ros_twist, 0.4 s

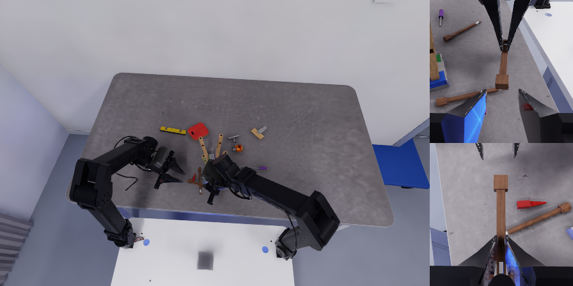R 208 12 87, 10 62 -78, 96 -28 -10, 8. L 234 111 98, -22 -85 -47, -97 21 9, 32. Camera -108 -41 973, 50 3 -86, 5 -100 0

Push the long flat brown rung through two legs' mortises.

right_twist: {linear: {x: 0.006, y: 0.012, z: -0.012}, angular: {x: -0.02, y: 0.03, z: 0.11}}
right_gripper: {position: 0.000}
left_twist: {linear: {x: -0.001, y: 0.000, z: -0.001}, angular: {x: 0.00, y: 0.00, z: 0.00}}
left_gripper: {position: 0.033}
